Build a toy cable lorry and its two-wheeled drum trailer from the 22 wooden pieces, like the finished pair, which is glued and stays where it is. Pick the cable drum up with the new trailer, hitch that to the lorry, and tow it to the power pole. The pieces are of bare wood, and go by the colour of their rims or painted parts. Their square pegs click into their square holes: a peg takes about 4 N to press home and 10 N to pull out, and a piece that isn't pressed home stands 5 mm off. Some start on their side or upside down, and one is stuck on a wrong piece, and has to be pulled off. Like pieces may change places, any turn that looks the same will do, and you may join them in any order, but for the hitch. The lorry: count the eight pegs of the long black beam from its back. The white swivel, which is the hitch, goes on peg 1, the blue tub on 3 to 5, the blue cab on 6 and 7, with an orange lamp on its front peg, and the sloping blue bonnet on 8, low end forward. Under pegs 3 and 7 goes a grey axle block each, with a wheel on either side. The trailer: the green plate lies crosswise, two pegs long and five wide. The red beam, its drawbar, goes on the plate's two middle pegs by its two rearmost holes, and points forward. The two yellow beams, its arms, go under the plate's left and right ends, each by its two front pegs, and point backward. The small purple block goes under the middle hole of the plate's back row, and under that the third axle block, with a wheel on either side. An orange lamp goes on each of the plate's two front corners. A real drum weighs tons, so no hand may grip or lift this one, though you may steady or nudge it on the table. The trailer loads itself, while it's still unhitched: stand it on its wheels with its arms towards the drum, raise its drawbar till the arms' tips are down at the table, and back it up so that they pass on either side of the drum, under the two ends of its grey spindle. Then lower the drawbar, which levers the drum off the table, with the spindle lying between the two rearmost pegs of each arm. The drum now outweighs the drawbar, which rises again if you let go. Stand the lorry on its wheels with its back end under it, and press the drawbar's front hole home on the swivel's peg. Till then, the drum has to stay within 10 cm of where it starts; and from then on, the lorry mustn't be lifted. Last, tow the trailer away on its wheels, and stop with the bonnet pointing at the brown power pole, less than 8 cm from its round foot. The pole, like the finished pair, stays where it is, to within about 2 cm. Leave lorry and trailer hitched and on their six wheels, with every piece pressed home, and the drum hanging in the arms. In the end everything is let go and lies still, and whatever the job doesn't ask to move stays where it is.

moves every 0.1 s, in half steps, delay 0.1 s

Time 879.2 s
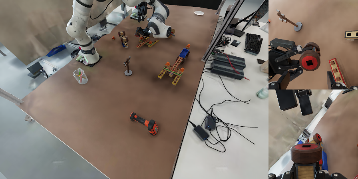C556 R504643514438537570571565528032e451551471 L511626528486576437456553573068e529530670

L501498494
L499498493
L499498493
L499498493
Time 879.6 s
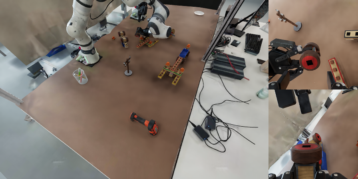C556 R504643514439537570571565528032e451551471 L511626528486576437457552573068e529530671

L499500496
L499502496
L499504496
L500504497
L500504497
L500504497
L499502496
L500502497
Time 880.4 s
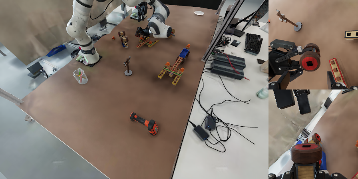C556 R505643514439538570571564528032e451551471 L511626527485576437456552573068e529530671

hold
hold
hold
hold
